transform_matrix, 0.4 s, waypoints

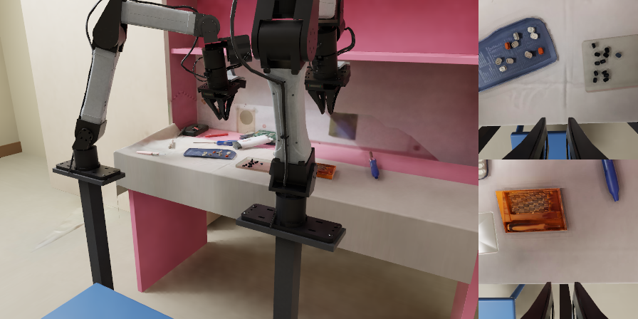R 247 -291 197, 32 -1 -95, 0 -100 1, 17. L 244 10 149, 24 0 -97, -2 -100 -1, 17. Camera -660 -584 373, 81 49 -31, 51 -86 0
right matrix: 0.946 0.004 0.324 0.247 0.007 -1.000 -0.008 -0.291 0.324 0.010 -0.946 0.197; gripper: 0.017
left matrix: 0.970 -0.022 0.243 0.244 -0.023 -1.000 0.001 0.010 0.243 -0.007 -0.970 0.149; gripper: 0.017

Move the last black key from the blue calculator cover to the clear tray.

left matrix: 0.968 -0.008 0.251 0.246 -0.010 -1.000 0.009 0.012 0.251 -0.011 -0.968 0.150
